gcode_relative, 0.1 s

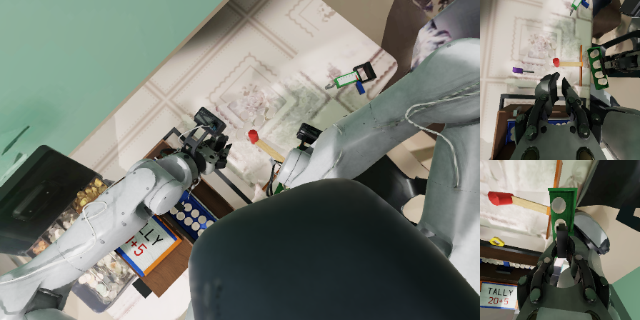R 242 -157 148, 10 -11 -99, -71 -71 1, 18. L 361 -1 216, 27 -68 -68, -82 -53 20, 4. Camera 190 20 1054, 15 -5 -99, -32 -95 0

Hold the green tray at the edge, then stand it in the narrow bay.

T1 G91 G1 X2.8 Y3.4 Z1.7 A0.0 B-0.2 C1.1 S0.0
T2 G91 G1 X-0.9 Y3.7 Z4.5 A0.1 B-0.3 C0.4 S2.5
